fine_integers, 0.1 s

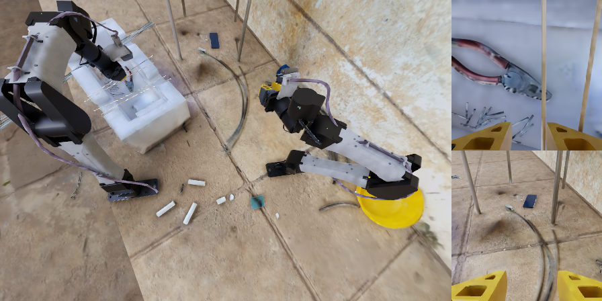R 256 -218 301, 96 16 -21, 16 -99 1, 32. L 467 347 188, 34 -7 -94, -76 -62 -23, 20. Camera -82 24 702, 29 -13 -95, -15 -98 9
25562,-21760,30111,-23650,-1966,-19067,3195,46675,34653,18752,-26979,13344,-5243,2048

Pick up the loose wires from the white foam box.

25574,-21752,30099,-23656,-1970,-19065,3222,46297,34710,17988,-27171,13280,-4850,0
